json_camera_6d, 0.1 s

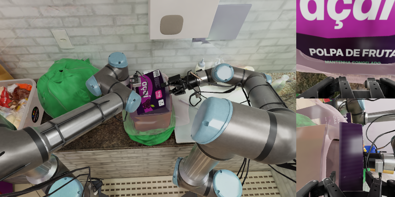R 82 -46 905, -93 26 25, -35 -49 -80, 70. L -122 16 963, 0 56 83, 12 82 -56, 36. Camera 981, 0 -56 -83
{"right": {"position": [0.082, -0.046, 0.905], "rotation": [0.086, 0.832, -0.549, -0.346, -0.491, -0.799], "gripper": 0.070}, "left": {"position": [-0.122, 0.016, 0.963], "rotation": [0.992, -0.102, 0.071, 0.124, 0.819, -0.560], "gripper": 0.036}}

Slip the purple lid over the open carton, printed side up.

{"right": {"position": [0.093, -0.049, 0.904], "rotation": [0.086, 0.832, -0.547, -0.347, -0.490, -0.800], "gripper": 0.074}, "left": {"position": [-0.122, 0.016, 0.963], "rotation": [0.992, -0.103, 0.071, 0.125, 0.819, -0.560], "gripper": 0.036}}
